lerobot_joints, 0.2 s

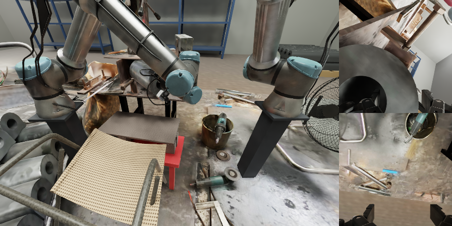R joints 44 -128 110 -95 -70 -40, 372 -603 435, 50 -1 -87, 2 100 0, 88. L joints -17 -45 85 -40 -52 -130, 172 84 121, 81 59 -1, -37 52 77, 69. Camera -557 5 368, 83 -1 -56, -1 -100 0
{"right_j1.pos": 44.4, "right_j2.pos": -127.6, "right_j3.pos": 110.2, "right_j4.pos": -94.7, "right_j5.pos": -69.6, "right_j6.pos": -40.4, "right_grip.pos": 100, "left_j1.pos": -16.5, "left_j2.pos": -45.0, "left_j3.pos": 84.5, "left_j4.pos": -40.2, "left_j5.pos": -52.3, "left_j6.pos": -129.5, "left_grip.pos": 79}

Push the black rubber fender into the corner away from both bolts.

{"right_j1.pos": 44.4, "right_j2.pos": -127.6, "right_j3.pos": 110.2, "right_j4.pos": -94.7, "right_j5.pos": -69.6, "right_j6.pos": -40.4, "right_grip.pos": 100, "left_j1.pos": -16.4, "left_j2.pos": -45.3, "left_j3.pos": 85.1, "left_j4.pos": -40.2, "left_j5.pos": -52.3, "left_j6.pos": -129.5, "left_grip.pos": 79}
